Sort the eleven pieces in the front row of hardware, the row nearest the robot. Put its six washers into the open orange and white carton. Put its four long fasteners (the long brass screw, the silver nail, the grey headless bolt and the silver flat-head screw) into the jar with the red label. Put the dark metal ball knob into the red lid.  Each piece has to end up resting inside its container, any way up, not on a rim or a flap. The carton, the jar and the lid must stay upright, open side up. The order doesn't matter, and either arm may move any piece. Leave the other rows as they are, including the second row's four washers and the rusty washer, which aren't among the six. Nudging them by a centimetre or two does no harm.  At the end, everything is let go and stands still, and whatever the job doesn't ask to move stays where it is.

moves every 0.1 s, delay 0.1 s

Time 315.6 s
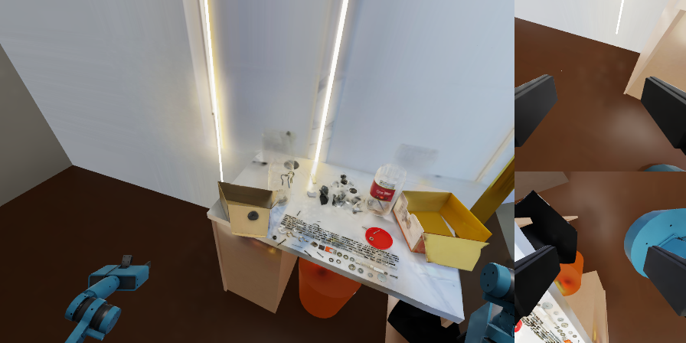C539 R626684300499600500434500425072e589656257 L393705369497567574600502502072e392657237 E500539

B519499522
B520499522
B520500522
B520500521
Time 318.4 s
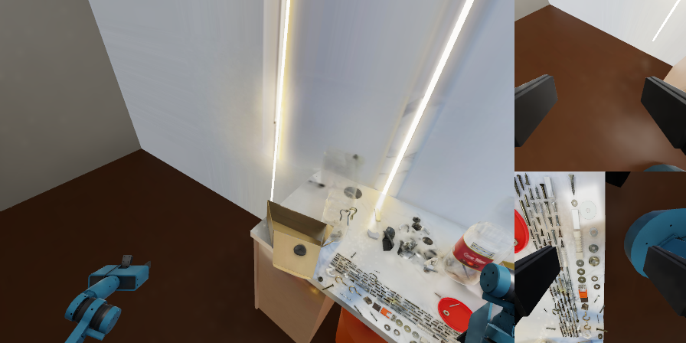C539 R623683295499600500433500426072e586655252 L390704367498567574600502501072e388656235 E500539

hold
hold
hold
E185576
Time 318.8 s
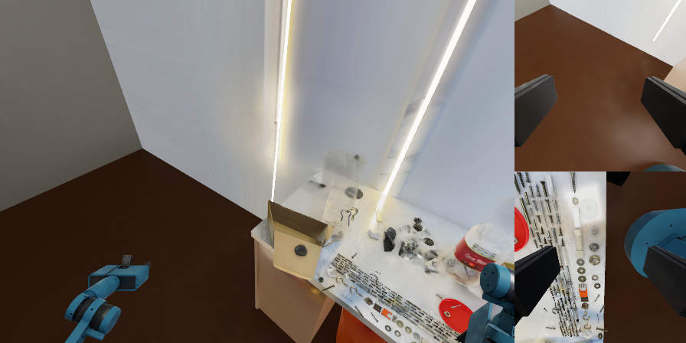C539 R623683294499600500432500426072e586655252 L391704367498567574600502501072e388656235 E495541

E185576
E227534
E297504
E369501
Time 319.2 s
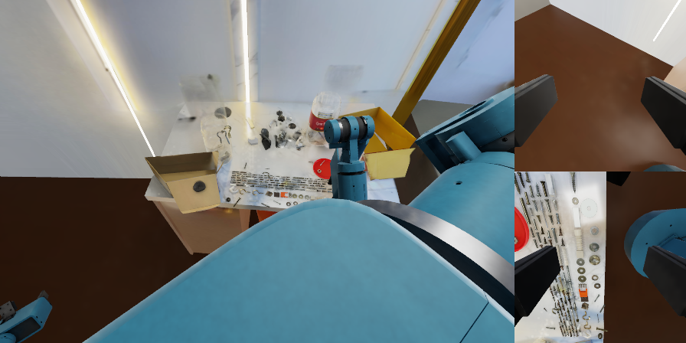C554 R566681358499600500489500401072e561653302 L335702279454567559580502560072e411654171 E460554

E440500
E486500
hold
hold
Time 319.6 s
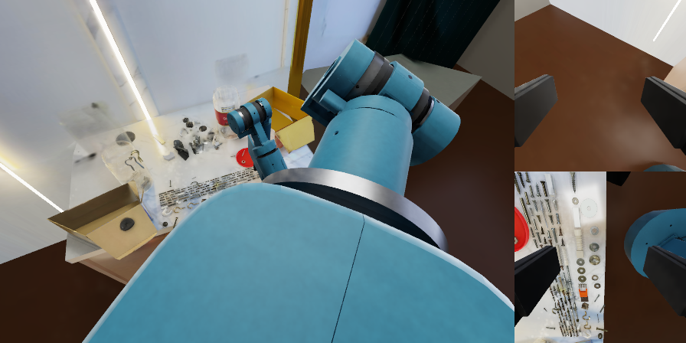C554 R503681368499600499535500406072e524653316 L333701194433567531544502590072e450654132 E437554

R500512504500500500460
R500525507500500500460
R502538506499501500468
R503546506499501500483
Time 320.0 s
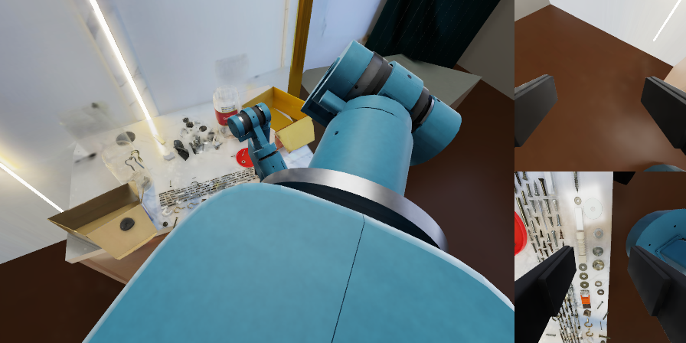C554 R503688371499600500535500406040e527653314 L333701194433567531544502590072e450654132 E437554

R503536502499500499494e524502493
R502524499e521502498
R502511500
R502503499
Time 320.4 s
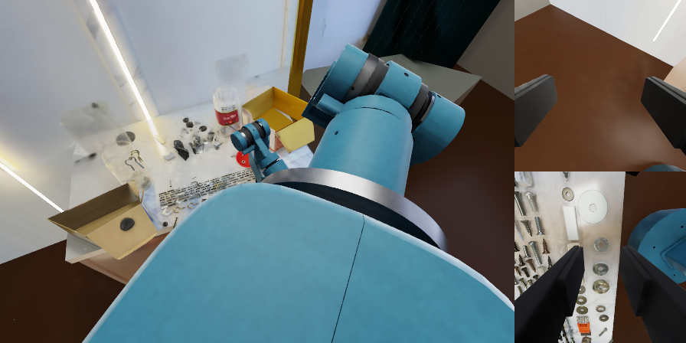C554 R503701372500600499535499406030e535654311 L333701194433567531544502590072e450654132 E437554

hold
hold
R499508500
R500516500
R501517500
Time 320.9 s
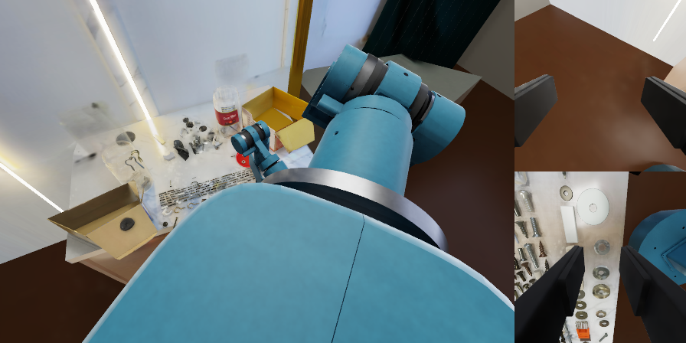C554 R503704372499600499535500406030e536654311 L333701194433567531544502590072e450654132 E437554

R501516500e515500501
R500511500e516500503
R502507500
R501503500
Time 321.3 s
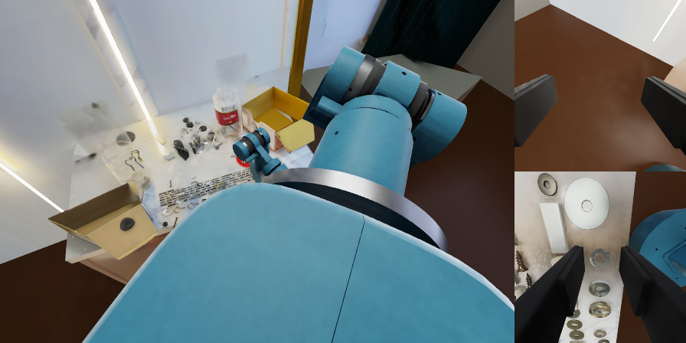C554 R503710372500600499535499406030e540655311 L333701194433567531544502590072e450654132 E437554

hold
hold
hold
R500500500501501500482
R500500500501501500482
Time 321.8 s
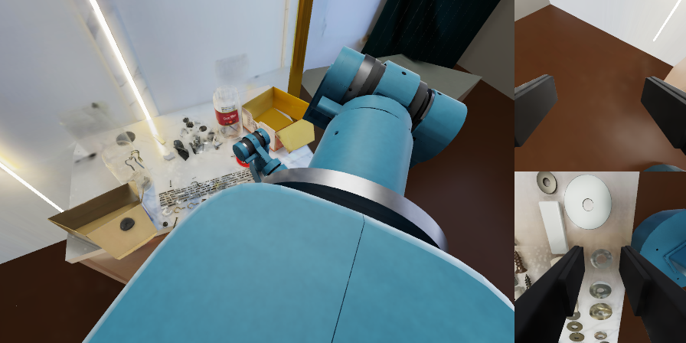C554 R503710372500600499534500406025e540655311 L333701194433567531544502590072e450654132 E437554

R500500500500500500491
R500500500500500500495
R500500500500500500495
R500500500500500500495
R500500500500500500505
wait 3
R500489501
R501478502
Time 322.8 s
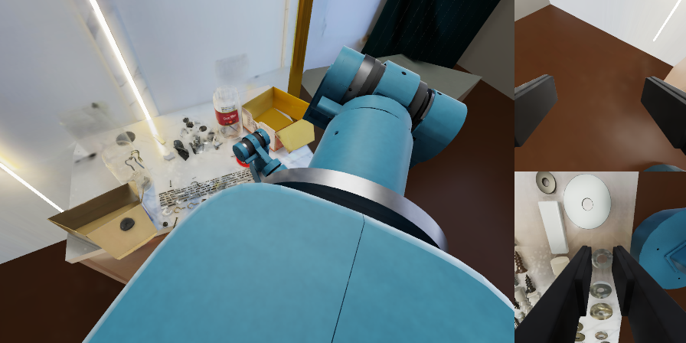C554 R503710371500600499534499406017e540655312 L333701194433567531544502590072e450654132 E437554

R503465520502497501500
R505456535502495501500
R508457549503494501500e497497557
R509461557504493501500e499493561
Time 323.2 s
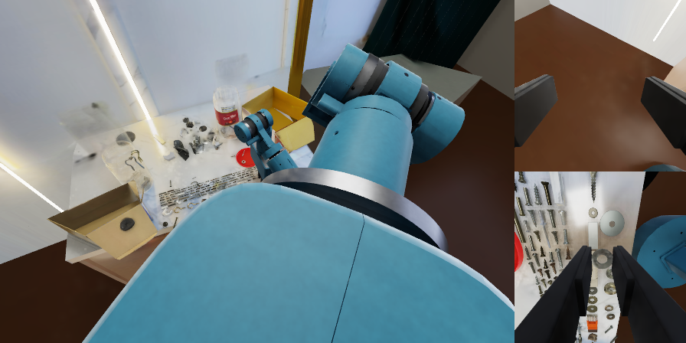C554 R505695381499600500539500408017e538654323 L333701194433567531544502590072e450654132 E437554

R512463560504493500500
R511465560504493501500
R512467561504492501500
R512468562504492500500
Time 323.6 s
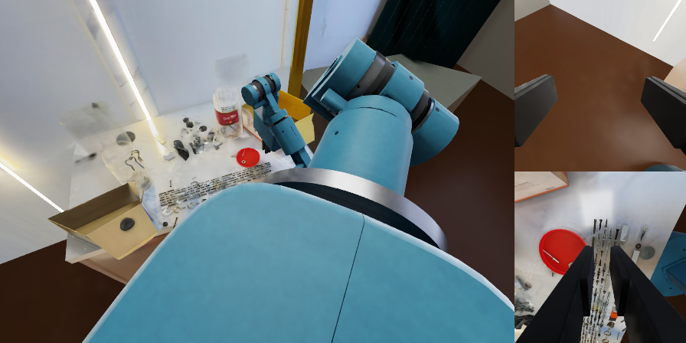C554 R509681405497600504551505414013e537650346 L333701194433567531544502590072e450654132 E437554

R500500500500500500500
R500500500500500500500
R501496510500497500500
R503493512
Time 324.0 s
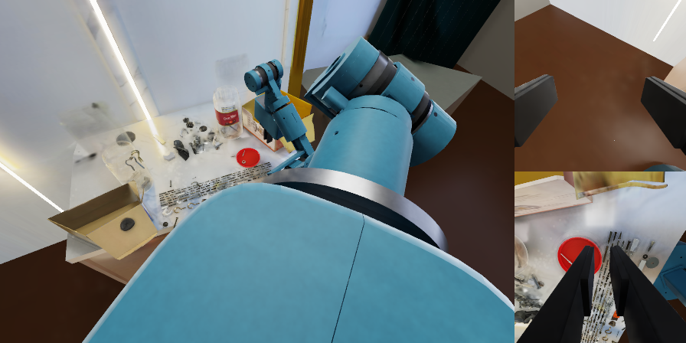C554 R510677413497600505555506417013e538647355 L333701194433567531544502590072e450654132 E437554

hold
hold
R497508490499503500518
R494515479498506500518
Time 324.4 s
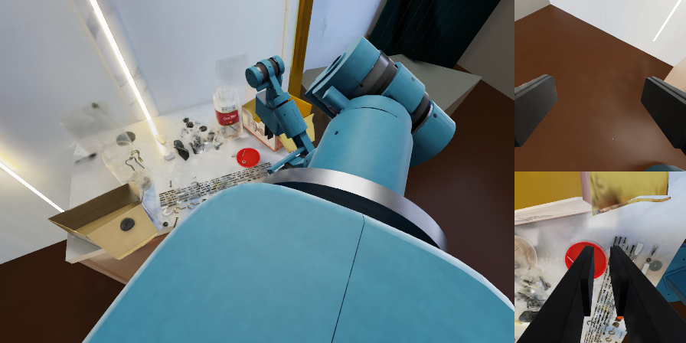C554 R511676414497600506554506416017e538647355 L333701194433567531544502590072e450654132 E437554

R489529463497511499508
R486539452496515499500
R487543457495511499500
R491542468496508499500
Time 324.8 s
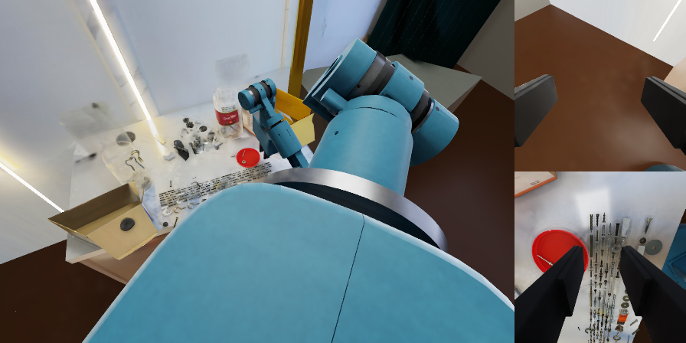C554 R506689399499600501539502408030e536651341 L333701194433567531544502590072e450654132 E437554

R496532483498504499500
R500523494
R501511499
R501503499
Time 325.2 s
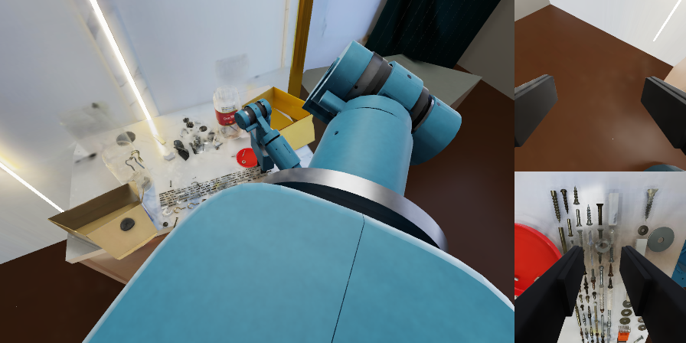C554 R504701393499600499535499406030e536653332 L333701194433567531544502590072e450654132 E437554

hold
hold
R501502498501500496491
R503505497502500492491
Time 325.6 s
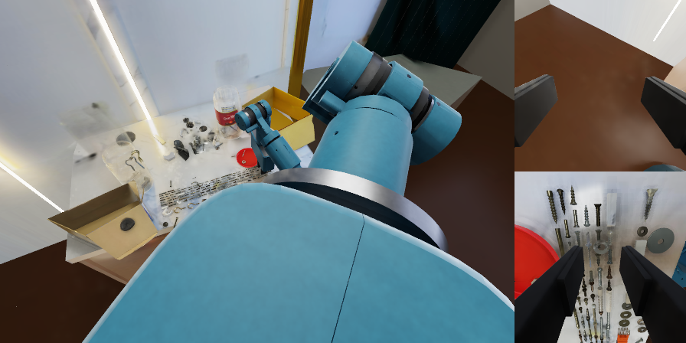C554 R505702393501600499534499406028e536654332 L333701194433567531544502590072e450654132 E437554

R503507496502500491495
R504508496501500491500
R503509497501500494500
R502509498501500496500
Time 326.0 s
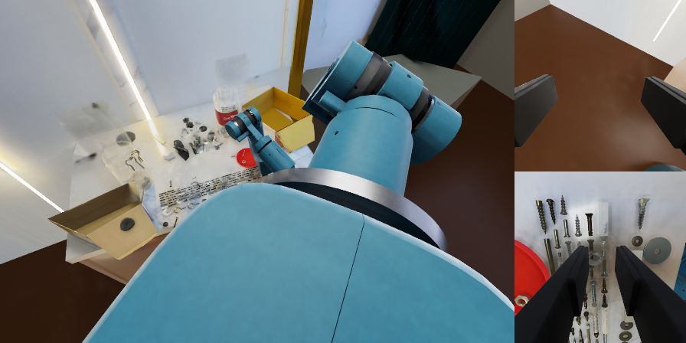C554 R506705391513599502534497406022e535653331 L333701194433567531544502590072e450654132 E437554

R502507499
R501504500
hold
hold
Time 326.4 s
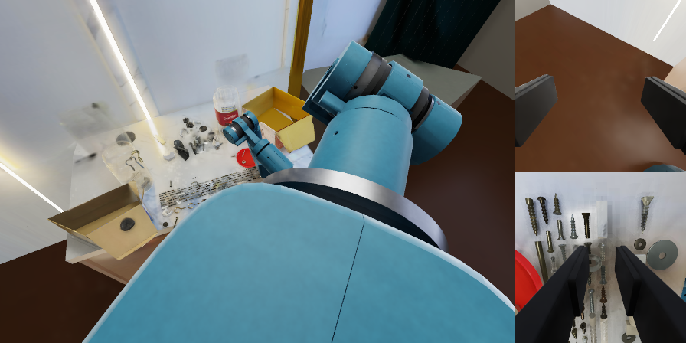C554 R507707391516599502534497406022e535654330 L333701194433567531544502590072e450654132 E437554

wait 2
R500502499
R500504499
R500503499
R500502500
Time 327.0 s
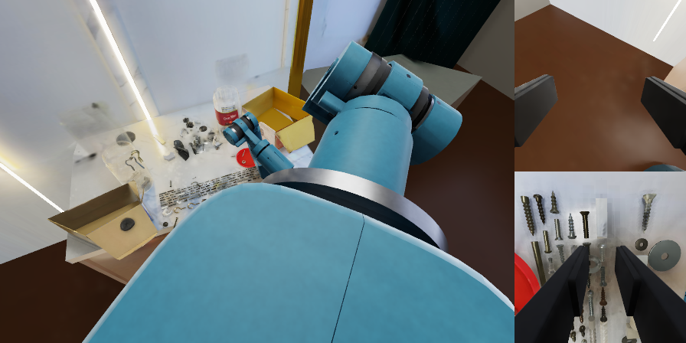C554 R507708391516599502534497406022e536654330 L333701194433567531544502590072e450654132 E437554

R500502500
hold
R501501498
R501500496
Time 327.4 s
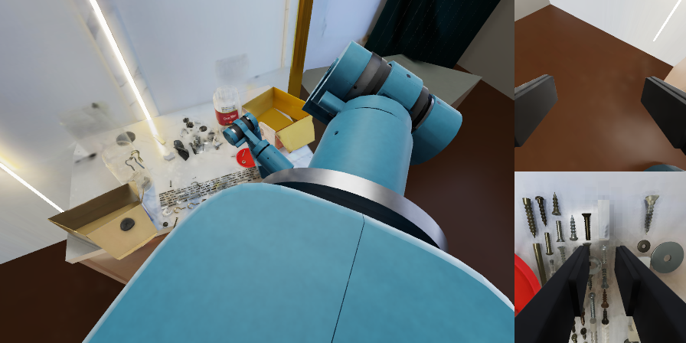C554 R507709391516599503534498406022e536654330 L333701194433567531544502590072e450654132 E437554

R501500495
R502501495
R501501497
R500500499
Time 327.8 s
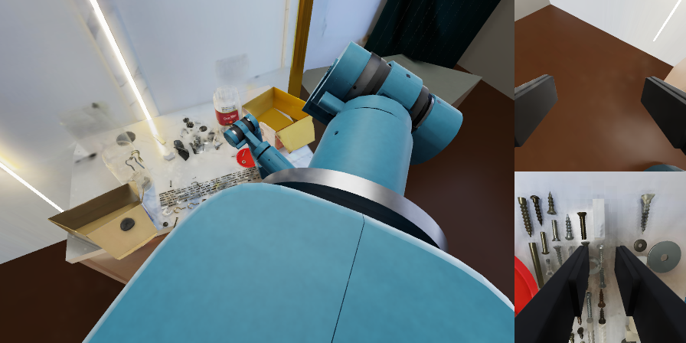C554 R507709391516599504534498406022e536654328 L333701194433567531544502590072e450654132 E437554

hold
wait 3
R500499499
R500497500
R499497502
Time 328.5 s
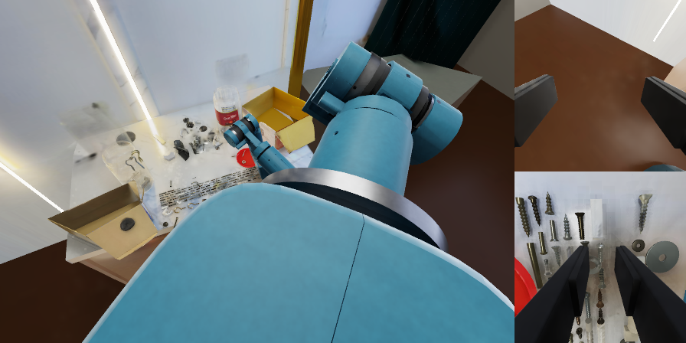C554 R507708390516599503534498406022e536654328 L333701194433567531544502590072e450654132 E437554

R498497505501500501500
R498498505
R498500504502500501500
R499500503
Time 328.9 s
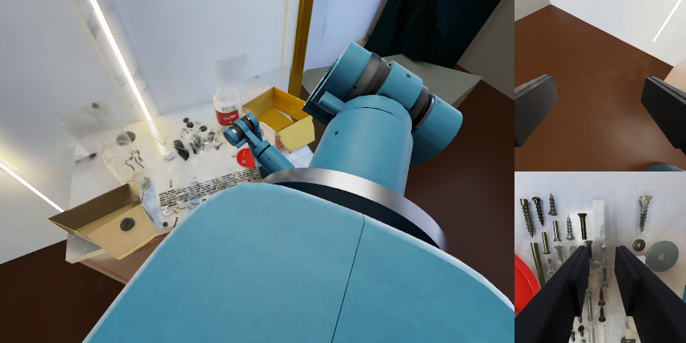C554 R507708391515599504534498406022e536654329 L333701194433567531544502590072e450654132 E437554

hold
hold
hold
R500499501503497497500
R500499502506493493500
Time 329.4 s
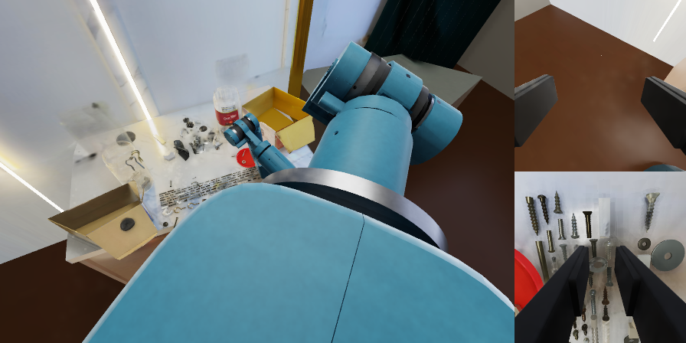C554 R507708392515599506535500406022e536654329 L333701194433567531544502590072e450654132 E437554

R499499502508491491500
R499499502509491490500
R499499501507493491500
R500499500505494493500
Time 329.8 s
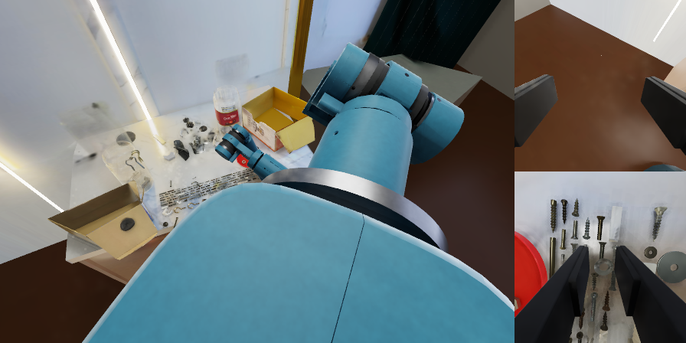C554 R506707393526595520546506411022e538654327 L333701194433567531544502590072e450654132 E437554

R500499501504496495500
R500500500503497497500
hold
hold
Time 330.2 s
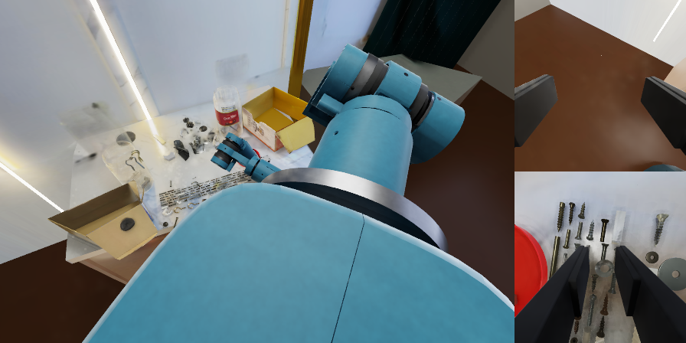C554 R506707393531591526551508414022e538654325 L333701194433567531544502590072e450654132 E437554

hold
hold
R500500500502500500500
R500502499505499501500
R500503498503499501500
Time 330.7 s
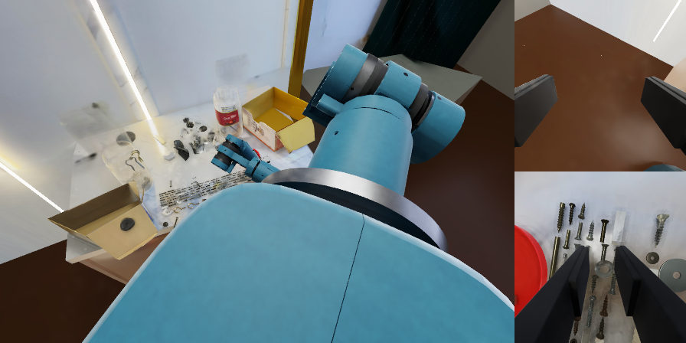C554 R506707393530591529551510415022e539654325 L333701194432567531544502590072e450654132 E437554

R500503498
R500501501
R501500501
R503500502
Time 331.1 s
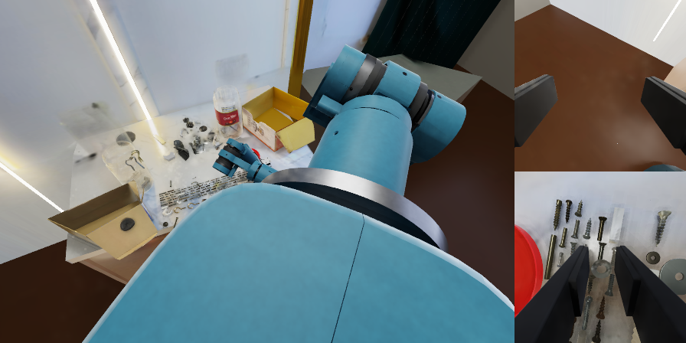C554 R507708393530591530552511415022e541654323 L333701194432567531544502590072e450654132 E437554

R503500503
R504500503
R504500503
R503500502
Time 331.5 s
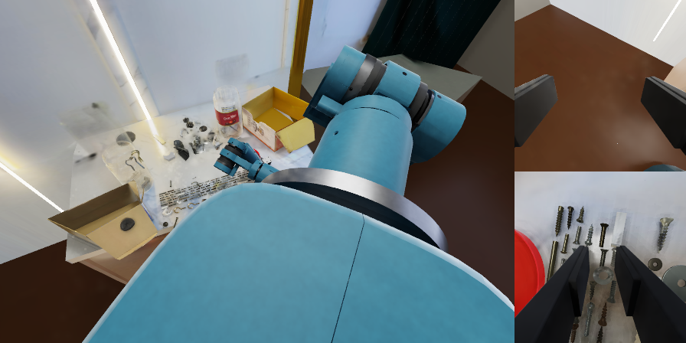C554 R508708394530590530552512415022e541654324 L333701194432567531544502590072e450654132 E437554

R502499501
R499499499499500501500
R496499497498500502500
R495499497497500502500
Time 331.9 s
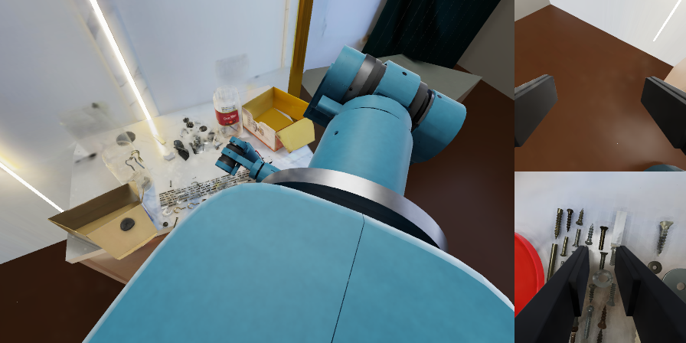C554 R508708394529591529552511415022e542654324 L333701194432567531544502590072e450654132 E437554

R494499497496500502500
R496499499
hold
hold
